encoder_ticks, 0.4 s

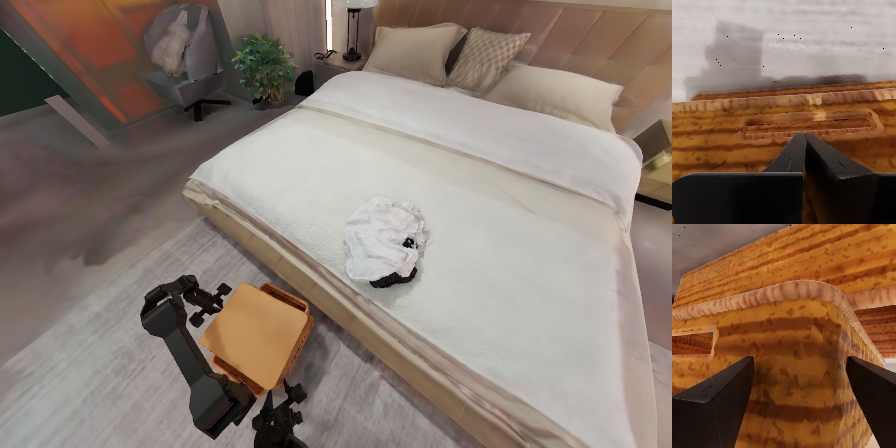R joints 96 176 76 61 24 -167, 24 230 184, 34 75 -57, -93 36 -7, 57. L joints 82 173 116 -51 4 -13, 69 638 190, 3 -31 -95, 100 10 0, 0. Camera 238 92 1154, 45 34 -82, 59 -81 -1
3138,4053,2913,2745,2324,150,57,2982,4012,3369,1469,2093,1898,0

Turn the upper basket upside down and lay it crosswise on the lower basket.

3137,4069,2908,2788,2321,147,86,2981,4025,3401,1443,2093,1897,0
